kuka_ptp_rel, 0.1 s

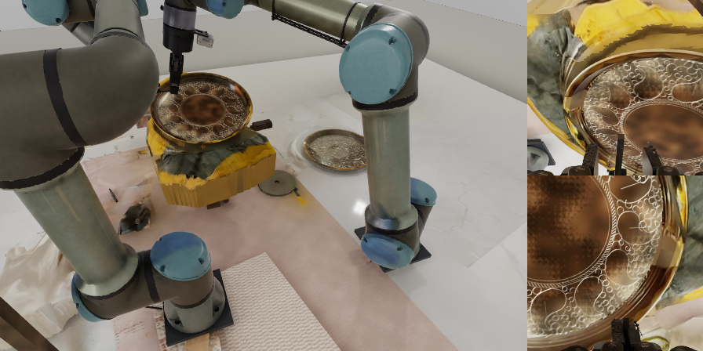R joints 126 -73 63 -91 -80 -45, 427 234 449, 4 25 -97, -99 14 0, 5. L joints 91 -93 87 -76 -126 102, 437 285 459, -9 -59 -81, 99 -14 -1, 35. Camera -428 258 810, 73 -25 -64, -32 -95 0

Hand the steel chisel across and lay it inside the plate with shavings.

R: PTP_REL {A1 -0.41, A2 -0.70, A3 0.83, A4 -0.01, A5 0.08, A6 -0.39}
R: GRIP(0.0)
L: GRIP(34.9)
